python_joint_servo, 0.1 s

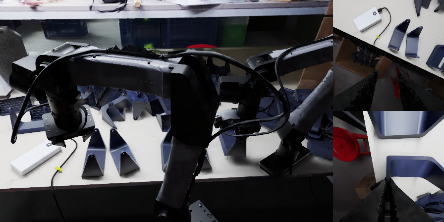R joints 55 67 48 -69 -1 -2, 96 -86 107, 0 3 -100, 84 -55 -2, 8. L joints 38 81 80 -73 13 42, 251 381 218, 35 -1 -94, -10 -99 -3, 46. Camera -252 432 616, 69 -46 -57, -55 -83 0
right.servo_j([0.965, 1.161, 0.832, -1.212, -0.015, -0.035])
right.gripper.move(0.008)
left.servo_j([0.669, 1.413, 1.396, -1.268, 0.228, 0.733])
left.gripper.move(0.046)

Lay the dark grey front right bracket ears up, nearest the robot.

right.servo_j([1.075, 1.147, 0.752, -1.156, -0.005, 0.010])
right.gripper.move(0.000)
